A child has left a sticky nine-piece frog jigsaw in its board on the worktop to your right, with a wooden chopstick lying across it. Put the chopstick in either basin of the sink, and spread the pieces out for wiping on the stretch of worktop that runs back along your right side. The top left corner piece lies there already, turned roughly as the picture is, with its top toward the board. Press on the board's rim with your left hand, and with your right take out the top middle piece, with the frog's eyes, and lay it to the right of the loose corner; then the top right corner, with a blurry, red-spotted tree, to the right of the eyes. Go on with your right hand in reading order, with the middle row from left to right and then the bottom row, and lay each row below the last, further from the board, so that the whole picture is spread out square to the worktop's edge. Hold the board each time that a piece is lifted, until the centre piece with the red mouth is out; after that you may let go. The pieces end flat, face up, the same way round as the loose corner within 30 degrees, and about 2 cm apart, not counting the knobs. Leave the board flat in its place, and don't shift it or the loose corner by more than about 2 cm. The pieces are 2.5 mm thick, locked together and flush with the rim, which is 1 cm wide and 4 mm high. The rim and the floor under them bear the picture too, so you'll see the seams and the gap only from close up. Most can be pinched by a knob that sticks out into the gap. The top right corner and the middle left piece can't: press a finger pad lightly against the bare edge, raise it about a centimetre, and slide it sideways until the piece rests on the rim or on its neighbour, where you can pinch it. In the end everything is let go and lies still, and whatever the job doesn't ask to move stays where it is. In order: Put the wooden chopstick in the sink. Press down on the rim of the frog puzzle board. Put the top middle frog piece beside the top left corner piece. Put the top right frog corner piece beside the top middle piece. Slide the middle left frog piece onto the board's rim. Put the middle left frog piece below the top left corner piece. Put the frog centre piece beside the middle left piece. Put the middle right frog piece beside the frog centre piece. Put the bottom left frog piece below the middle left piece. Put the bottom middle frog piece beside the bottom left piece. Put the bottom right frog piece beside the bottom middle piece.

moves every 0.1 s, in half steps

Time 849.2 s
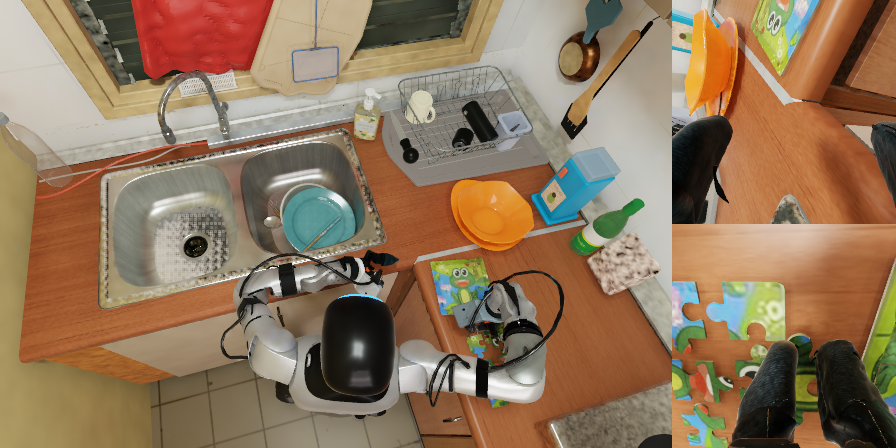C562 R598740311497599486480513597012e589679276 L544734345589543516468583454070e460713324

R531500422481496508500
R530500421479496508500
R532500419479496508500
R533498418480498506500
R534498416480498506500
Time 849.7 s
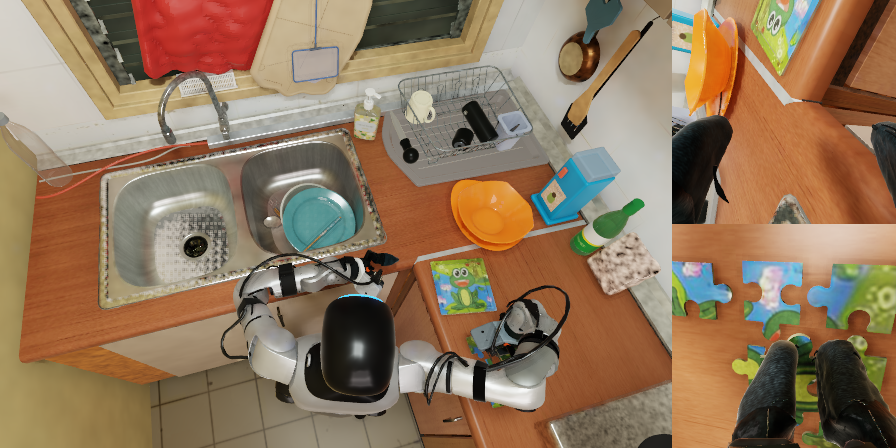C562 R605739297493596475476523594012e588677274 L544734345589543516468583454070e460713324

R533498418480498506500
R533498421480498506500
R523498438483498504500
R517504447485498503500
R516506450485498503500
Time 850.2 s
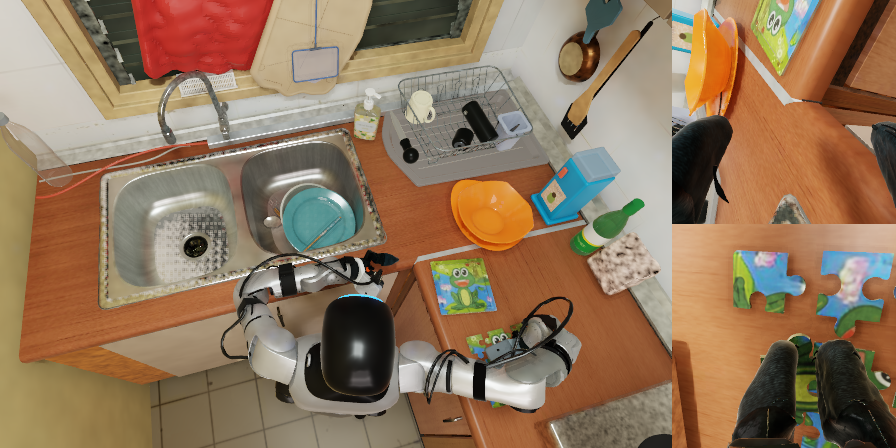C562 R610739286491594467473529592012e588677274 L544734345589543516468583454070e460713324

R517506451485500503500
R514504456487500502500
R511504460487502502500
R508504465488502501500
R507508471488502501500
